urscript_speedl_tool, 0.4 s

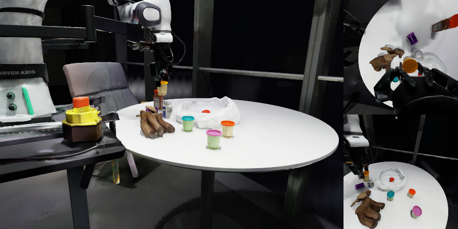R -41 125 992, 1 100 2, 54 -2 84, 51. Camera 296, 0 26 97, 100 0 0

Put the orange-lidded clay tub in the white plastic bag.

speedl(in_tool([-0.093, 0.070, 0.000, 0.00, 0.00, -0.18]), a=5)
rq_move(222)
